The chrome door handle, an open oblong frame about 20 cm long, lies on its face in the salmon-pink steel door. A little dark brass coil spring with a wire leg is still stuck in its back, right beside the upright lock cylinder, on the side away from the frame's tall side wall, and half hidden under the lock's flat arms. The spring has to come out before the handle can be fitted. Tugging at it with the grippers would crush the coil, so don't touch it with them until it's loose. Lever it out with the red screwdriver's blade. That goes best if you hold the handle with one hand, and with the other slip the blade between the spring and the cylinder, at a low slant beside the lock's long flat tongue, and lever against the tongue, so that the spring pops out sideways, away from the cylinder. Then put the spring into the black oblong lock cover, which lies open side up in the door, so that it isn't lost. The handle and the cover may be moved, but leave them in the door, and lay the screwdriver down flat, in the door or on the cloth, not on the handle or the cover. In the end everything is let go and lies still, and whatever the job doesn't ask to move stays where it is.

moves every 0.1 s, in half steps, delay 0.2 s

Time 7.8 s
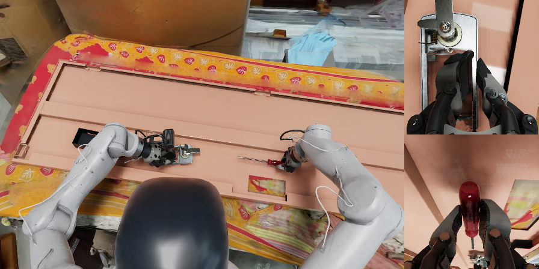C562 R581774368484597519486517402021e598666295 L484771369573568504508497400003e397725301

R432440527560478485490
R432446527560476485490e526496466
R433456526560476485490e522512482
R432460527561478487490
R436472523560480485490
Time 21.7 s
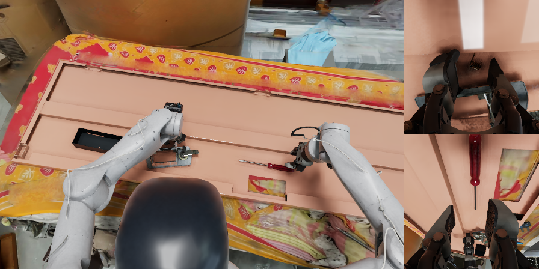C562 R585756362481596522482519403038e617680275 L480780399499596527599506484033e426707320

L502516496501502502488
L503516495500502500488
L503516495500502500488
L505514493500502500490
L505514493498502501492
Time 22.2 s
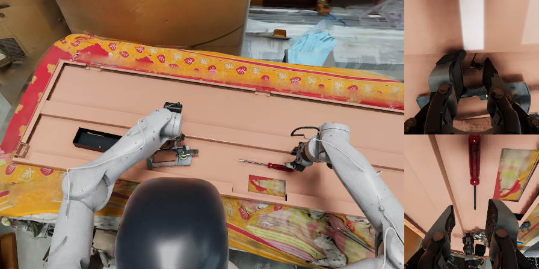C562 R585756362481596522482519403038e617680275 L480780400498596528599506484018e426706320

L504514492498502501493
L504514492498502501495
L502514493498504501495
L502506493497502500504
L504498492
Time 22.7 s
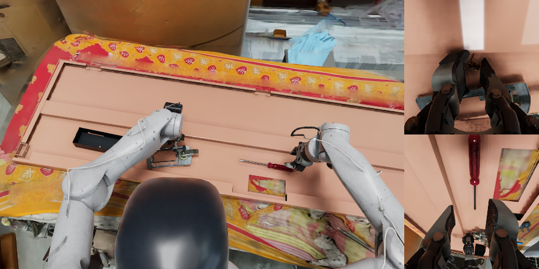C562 R585756362481596522482519403038e617680275 L480780400498596528599506484013e426706321

L504480492
L502462493
L500460500
L502472499
L502488499
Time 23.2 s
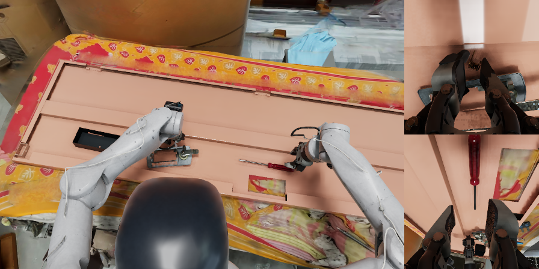C562 R585756362481596522482519403038e617680275 L480775398498596527598506483013e425704321

L502494499
hold
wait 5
L493492501501510502500
L486486498501518502500
L469468499503536503500
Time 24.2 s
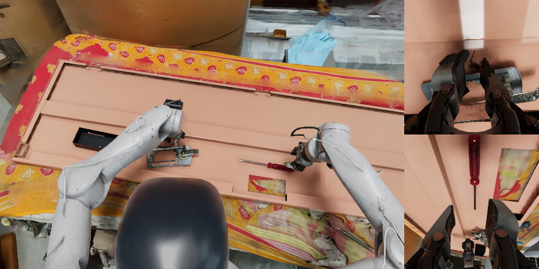C562 R585756362481596522482519403038e617680275 L481773398499596527598506482013e423702321

L456456497502554506500
L443448500502558506500
L439450498502560506500
L432458498504560505500e436460485
L428466496504560505500e439462482
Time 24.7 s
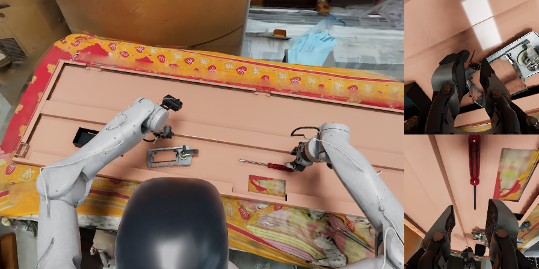C562 R585756362481596522482519403038e617680275 L473764396507596527581510443013e412697320

L415478497503560507500
L414486495503560507500
L408492494503560507500
L405494494502560506500
L404496495502558506500
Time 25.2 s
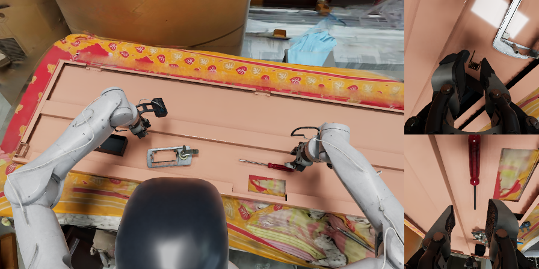C562 R585756362481596522482519403038e617680275 L454757392517596522535515407013e398689315

L386484499503554507500
L418494494500540510500e582300503
L372498485500542513500e567344494
L324496482500544516500e529398485
L326502478497532513500e509436482
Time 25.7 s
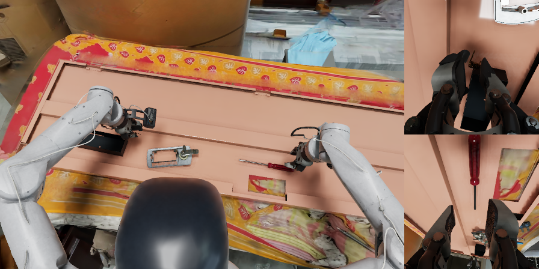C562 R585756362481596522482519403038e617680275 L446759390525595517496518402013e397674313

L352512470495520509500e499462486
L403510475496510508500e498478491
L460504491498500507500
hold
hold
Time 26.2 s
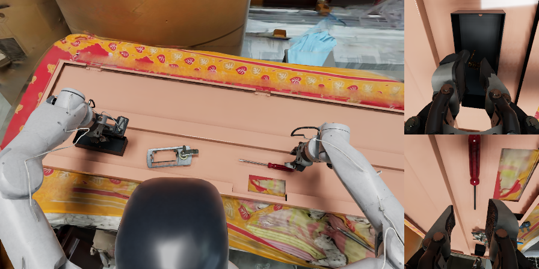C562 R585756362481596522482519403038e617680275 L421761387522597513480518404012e399662311

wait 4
L493508501
L485516504
L480536504
L478550505497502500500e521528519
L486556501e525528521
